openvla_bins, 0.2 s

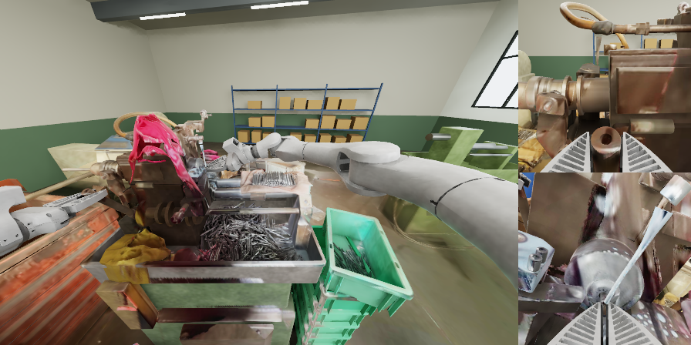R -240 -22 692, -91 27 33, 0 -78 63, 4. L -550 71 491, 0 -31 95, 100 1 0, 29. Base. Camera 359, 0 -89 -45

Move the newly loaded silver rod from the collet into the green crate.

128 128 128 128 128 128 0 128 128 128 128 128 128 0 128 128 128
